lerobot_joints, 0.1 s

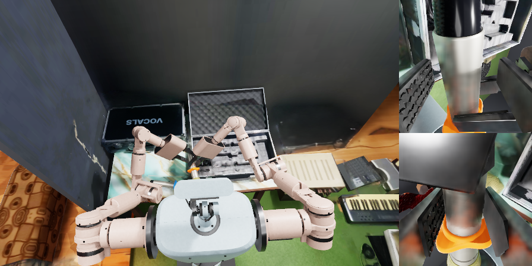R joints -44 101 76 -62 51 108 18, 399 42 176, -31 64 -70, 14 -70 -70, 34. L joints -124 -111 102 -93 -39 113 -47, 444 57 178, -10 -72 -69, 13 -69 71, 58. Camera -193 8 1347, 56 -1 -83, -5 -100 -3
{"right_j1.pos": -44.4, "right_j2.pos": 100.5, "right_j3.pos": 76.3, "right_j4.pos": -61.6, "right_j5.pos": 50.7, "right_j6.pos": 108.0, "right_j7.pos": 18.1, "right_grip.pos": 41, "left_j1.pos": -123.7, "left_j2.pos": -110.6, "left_j3.pos": 101.6, "left_j4.pos": -93.2, "left_j5.pos": -38.8, "left_j6.pos": 113.4, "left_j7.pos": -46.8, "left_grip.pos": 71}

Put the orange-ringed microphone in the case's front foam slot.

{"right_j1.pos": -45.7, "right_j2.pos": 99.5, "right_j3.pos": 76.6, "right_j4.pos": -65.4, "right_j5.pos": 50.5, "right_j6.pos": 108.7, "right_j7.pos": 23.1, "right_grip.pos": 0, "left_j1.pos": -125.8, "left_j2.pos": -107.0, "left_j3.pos": 100.8, "left_j4.pos": -96.3, "left_j5.pos": -42.3, "left_j6.pos": 116.8, "left_j7.pos": -53.6, "left_grip.pos": 71}
